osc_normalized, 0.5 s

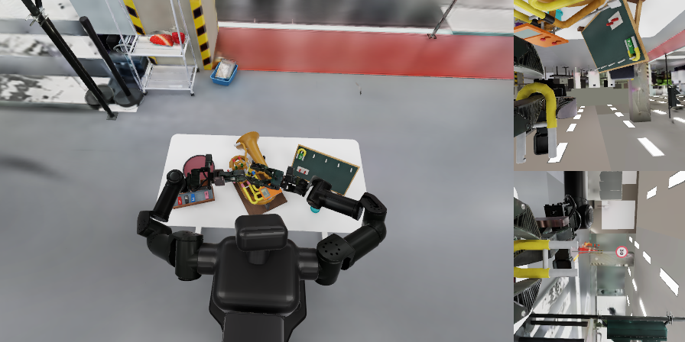R 431 66 310, 24 97 3, 97 -24 0, 45. L 430 64 277, 14 -99 -2, -4 -3 100, 25. Camera -147 -10 1415, 47 3 -88, 5 -100 -1

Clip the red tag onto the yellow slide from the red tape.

[0.006, -0.004, -0.009, -0.004, 0.001, -0.002, 0.33, -0.059, 0.352, -0.034, 0.075, 0.010, 0.024, 0.45]
